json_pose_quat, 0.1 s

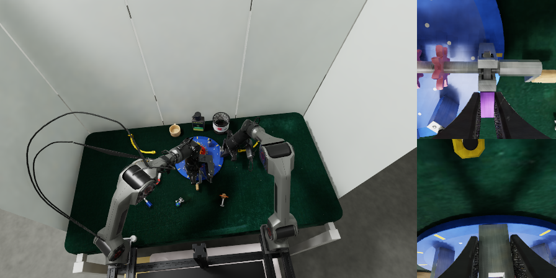R 407 -150 40, 0 49 -87, -100 0 0, 28. L 298 7 60, -1 2 -100, -100 -2 0, 11. Camera -141 -42 1051, 53 -3 -85, -8 -100 -1
{"right": {"position": [0.407, -0.150, 0.040], "rotation": [0.179, -0.686, 0.683, 0.178], "gripper": 0.028}, "left": {"position": [0.298, 0.007, 0.060], "rotation": [0.006, -0.716, 0.698, 0.010], "gripper": 0.011}}

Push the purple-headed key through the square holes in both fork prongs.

{"right": {"position": [0.407, -0.147, 0.042], "rotation": [0.184, -0.686, 0.681, 0.178], "gripper": 0.021}, "left": {"position": [0.298, 0.000, 0.060], "gripper": 0.000}}
